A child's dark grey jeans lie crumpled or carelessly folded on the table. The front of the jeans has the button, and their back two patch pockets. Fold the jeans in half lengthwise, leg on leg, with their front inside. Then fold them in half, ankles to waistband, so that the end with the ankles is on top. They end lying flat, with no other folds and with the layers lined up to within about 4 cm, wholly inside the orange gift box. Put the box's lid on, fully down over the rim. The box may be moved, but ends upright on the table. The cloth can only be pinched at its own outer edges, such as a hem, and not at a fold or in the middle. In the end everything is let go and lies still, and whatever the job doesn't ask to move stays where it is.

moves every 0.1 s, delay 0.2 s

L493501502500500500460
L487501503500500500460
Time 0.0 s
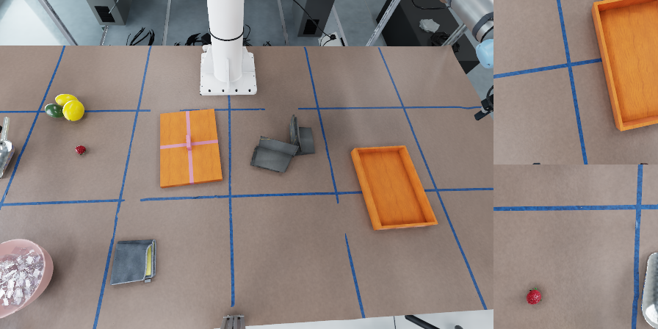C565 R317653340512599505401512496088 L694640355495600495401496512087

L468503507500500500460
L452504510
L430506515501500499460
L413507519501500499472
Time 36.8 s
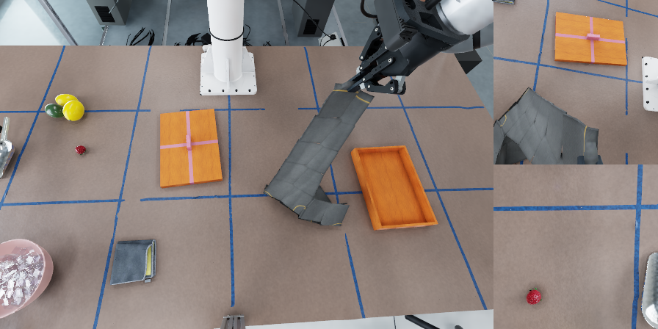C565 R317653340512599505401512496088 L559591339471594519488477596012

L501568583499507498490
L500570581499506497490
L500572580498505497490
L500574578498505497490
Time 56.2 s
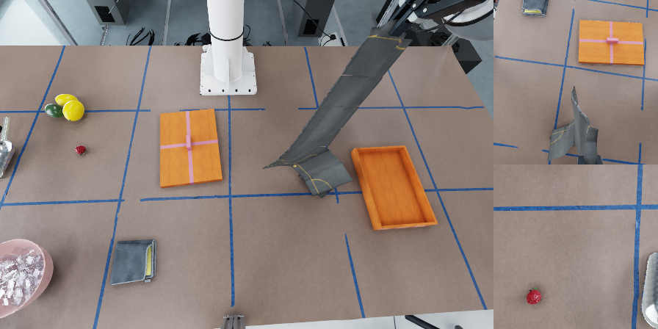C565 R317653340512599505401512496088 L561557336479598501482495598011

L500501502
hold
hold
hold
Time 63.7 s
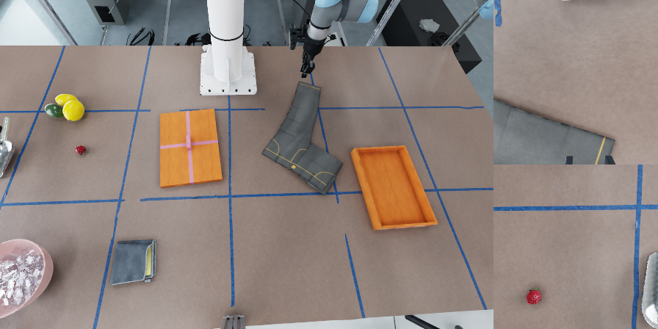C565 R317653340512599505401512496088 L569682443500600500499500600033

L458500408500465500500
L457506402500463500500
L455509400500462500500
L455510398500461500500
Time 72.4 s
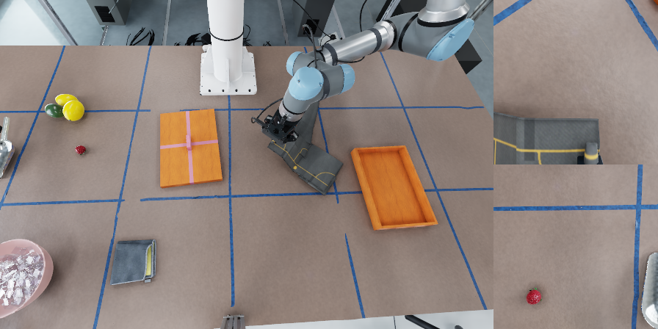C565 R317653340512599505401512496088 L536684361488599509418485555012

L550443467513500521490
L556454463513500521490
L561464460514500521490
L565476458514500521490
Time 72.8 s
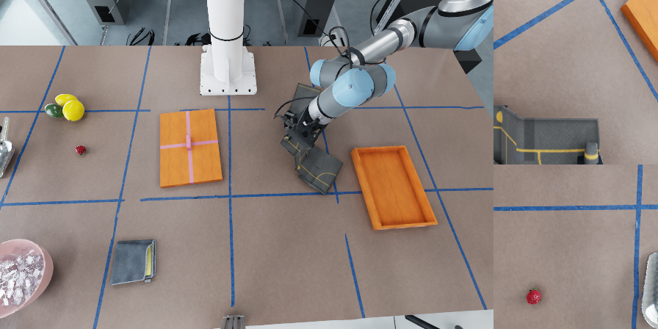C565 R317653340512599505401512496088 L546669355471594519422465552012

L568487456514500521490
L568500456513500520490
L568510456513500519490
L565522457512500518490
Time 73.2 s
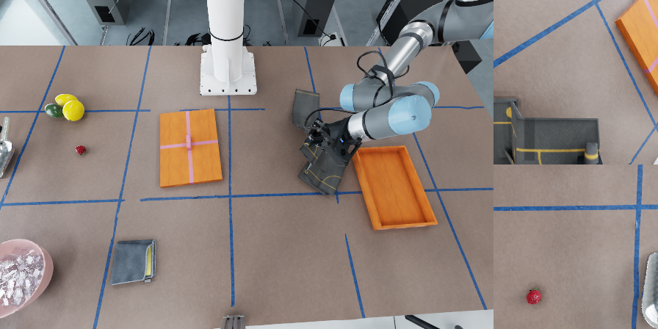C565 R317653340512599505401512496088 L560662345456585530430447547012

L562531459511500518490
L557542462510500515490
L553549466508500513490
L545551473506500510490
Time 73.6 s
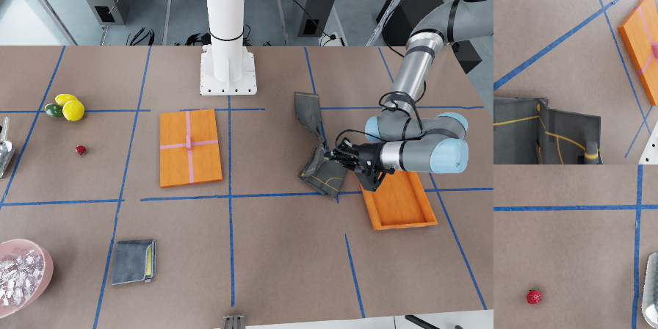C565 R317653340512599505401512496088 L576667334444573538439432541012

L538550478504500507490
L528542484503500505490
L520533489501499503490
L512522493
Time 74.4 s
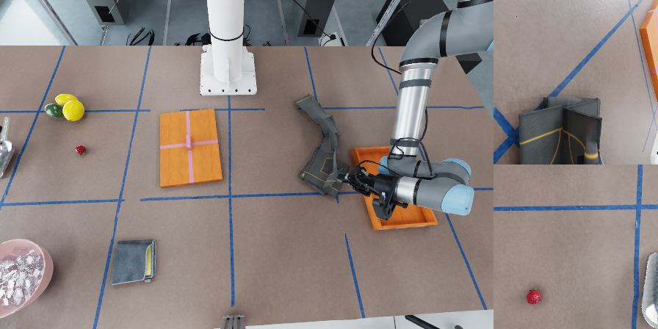C565 R317653340512599505401512496088 L591686324437565543446424536012

L499501501
L499501501
hold
hold
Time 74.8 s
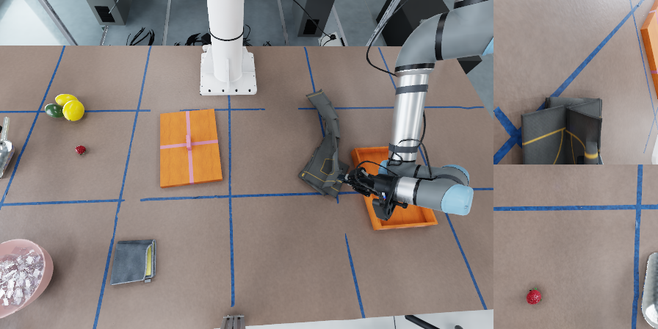C565 R317653340512599505401512496088 L591686324437565543446424536012

hold
hold
hold
hold
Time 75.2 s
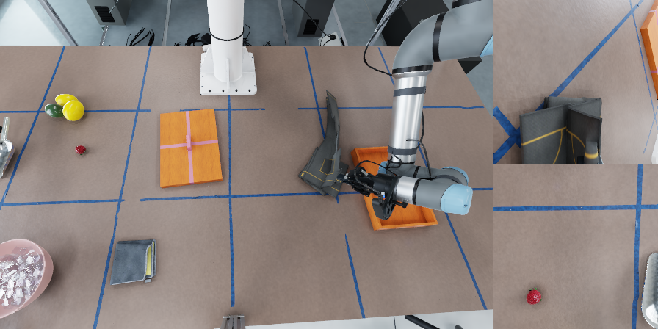C565 R317653340512599505401512496088 L591686325437565543446424536012

hold
hold
hold
hold
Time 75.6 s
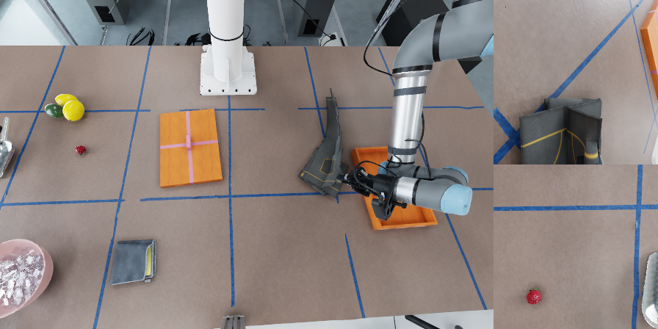C565 R317653340512599505401512496088 L591686324437565543446424536012

hold
hold
hold
hold
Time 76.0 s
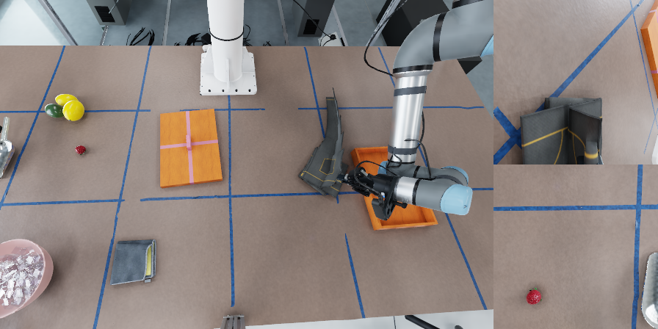C565 R317653340512599505401512496088 L591686324437565543446424536012

hold
hold
hold
hold
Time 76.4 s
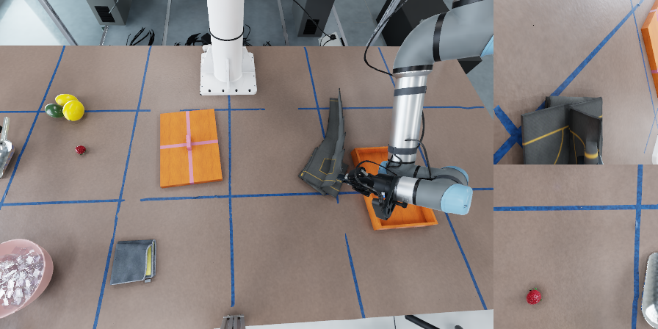C565 R317653340512599505401512496088 L591687325437565543446424536012

hold
hold
hold
hold
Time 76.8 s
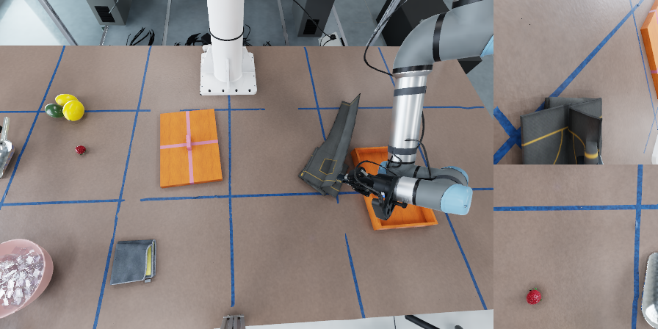C565 R317653340512599505401512496088 L591686325437565543446424536012

hold
hold
hold
hold
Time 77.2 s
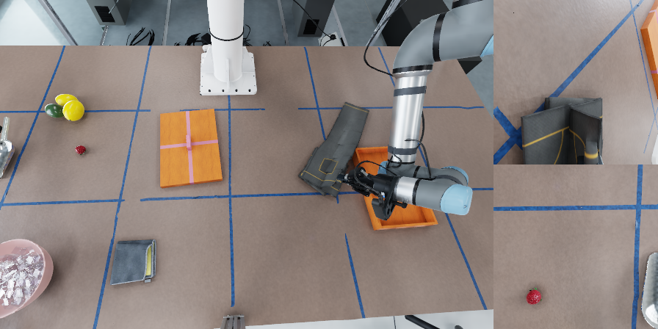C565 R317653340512599505401512496088 L591686324437565543446424536012

hold
hold
hold
hold
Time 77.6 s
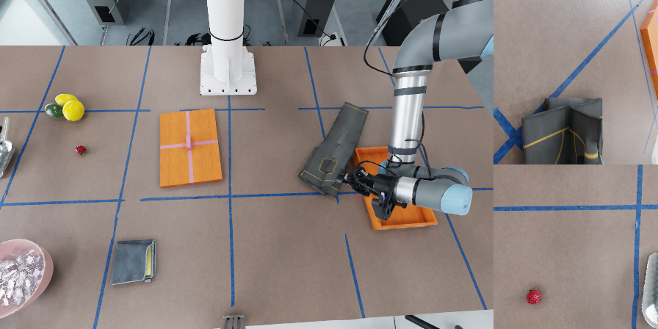C565 R317653340512599505401512496088 L591686324437565543446424536012

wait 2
L501500500500500500521
L501500500500500500521
L502498499500500500521
L503497498499500499521
L504490497498500498512
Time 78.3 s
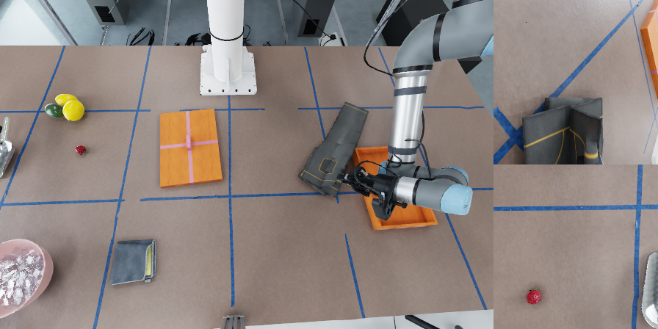C565 R317653340512599505401512496088 L591686324437565543446424536016

L505484496497498498500
L505486496498500496500
L504483494497499495500
L504482497497500494500
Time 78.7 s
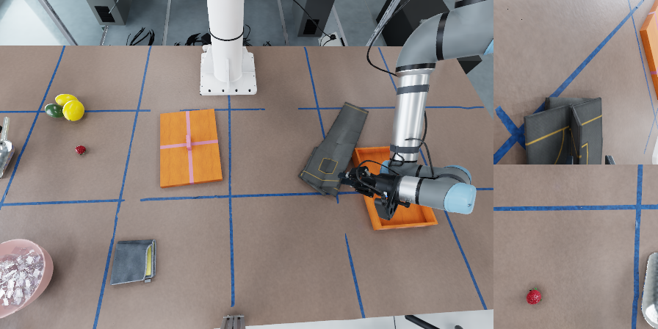C565 R317653340512599505401512496088 L592685324437566542446425537033

L505475497496499491500
L502471500496493486500
L499467501495487481500
L490471504494475475500
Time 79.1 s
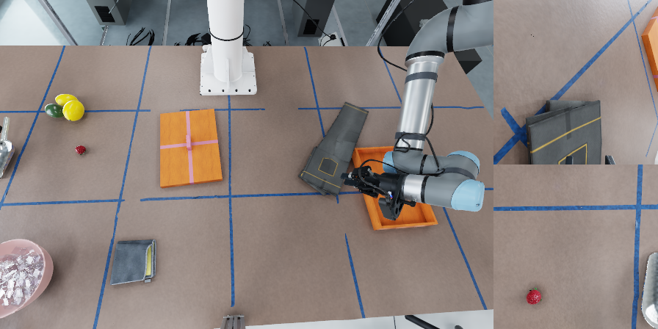C565 R317653340512599505401512496088 L593681322439569539442428538033

L482477506494466471500
L473485507493456468500
L465491508493450466500
L462497509494446467500
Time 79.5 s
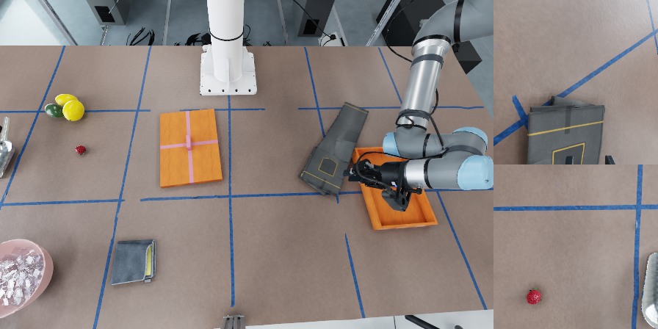C565 R317653340512599505401512496088 L592675322449582526424442529033

L461502509496443468500
L462510509499441471500
L463518509502440474500
L464526509505439478500
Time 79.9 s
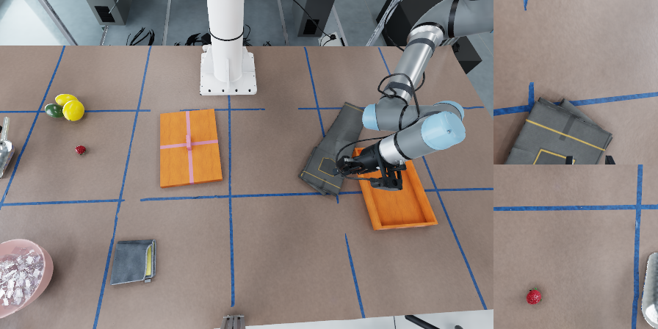C565 R317653340512599505401512496088 L583674324468595504406468493033

L464532508507438481500
L466533508508442484500
L468533507508446487500
L475528506507457490500
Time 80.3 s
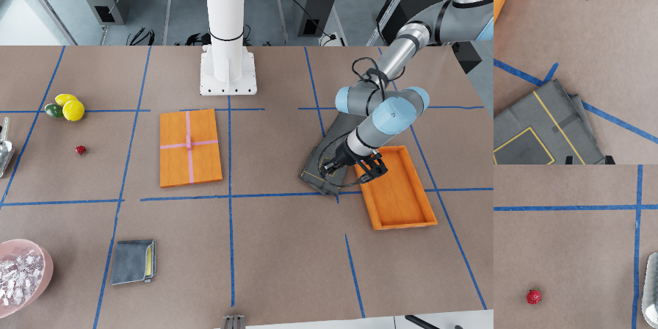C565 R317653340512599505401512496088 L575679325488599496417487446033

L480523505505467492500
L486515504503479495500
L491510503502487497500
L494506502501494498500
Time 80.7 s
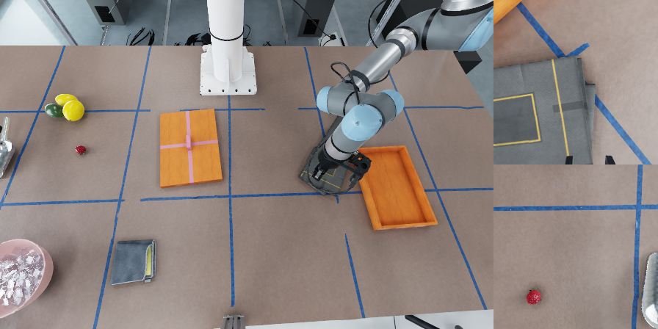C565 R317653340512599505401512496088 L569686327498600499443498418033

L496503502501497499500
L497502501
L497501501
L497501501
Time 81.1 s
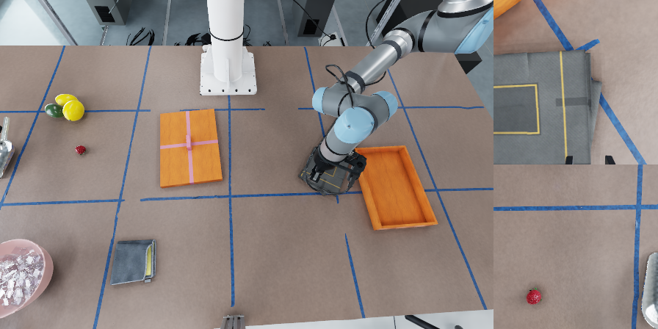C565 R317653340512599505401512496088 L568688327500600500449500414033

L498501501
hold
hold
hold
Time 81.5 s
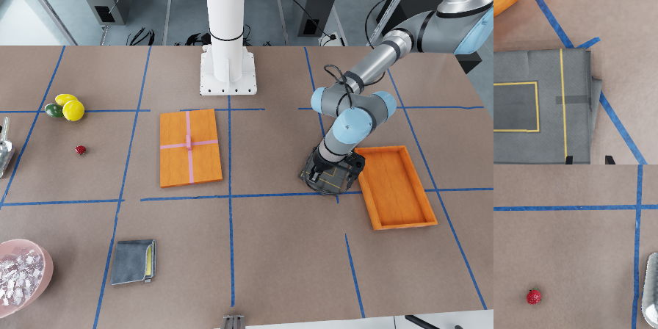C565 R317653340512599505401512496088 L568688327500600500450501413033

hold
L502504500499499501500
L504509500
L508520501499497501500
L511529501500495500500
L511532501500495500500
L510533501500496500500
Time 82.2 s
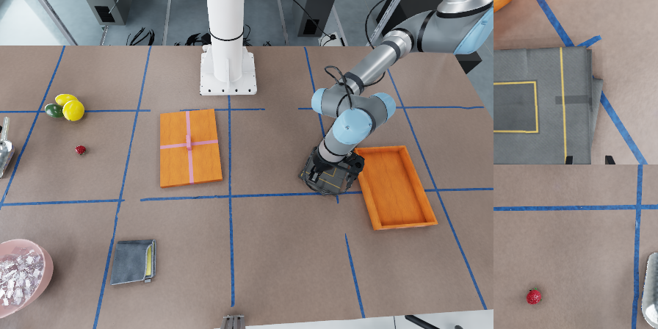C565 R317653340512599505401512496088 L568690327500600500451500413033

L507526501
L505520501
L503513501
L502508500
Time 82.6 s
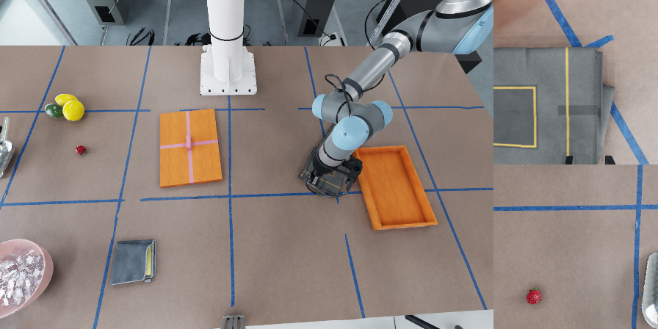C565 R317653340512599505401512496088 L570697327500600500453500411032

L502505500
L502503500
hold
hold
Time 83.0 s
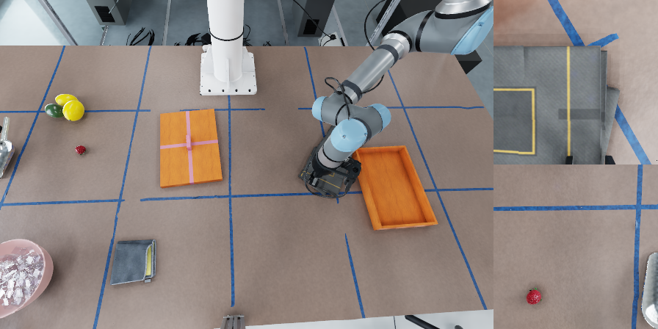C565 R317653340512599505401512496088 L570700328499600500454500411032

hold
hold
L500501500
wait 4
L499501500
hold
L499502500
L500503500
L500504500
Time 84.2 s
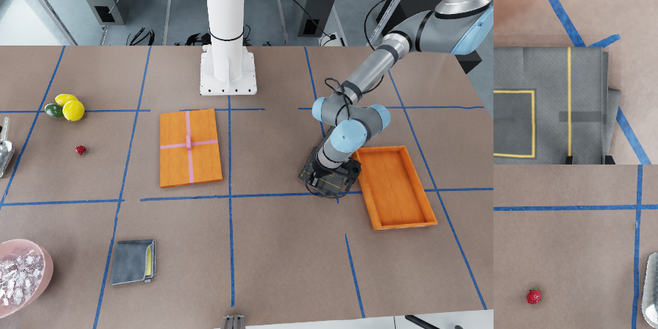C565 R317653340512599505401512496088 L571700328500600500454500411032

L500500500
hold
hold
L501498500
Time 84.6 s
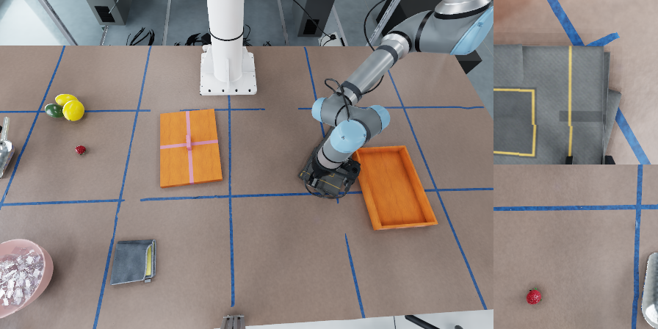C565 R317653340512599505401512496088 L570701327499600500454499411032

L501497500
L501496500
L501495500
L500495500
L501496499
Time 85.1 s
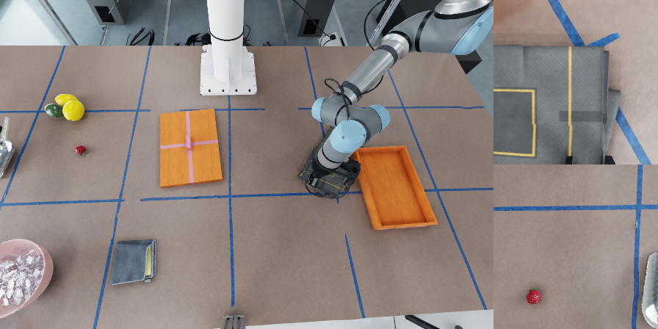C565 R317653340512599505401512496088 L570700328500600500454500411032

L502497499500500500468
L502498498500500500468
L502498498500500500468
L502498499
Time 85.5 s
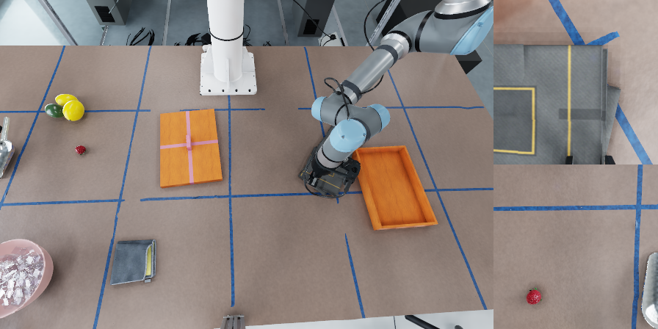C565 R317653340512599505401512496088 L570700328500600500454500411032

L501499499500500500481
L501499499500500500489
L500500500500500500489
L500500500500500500489
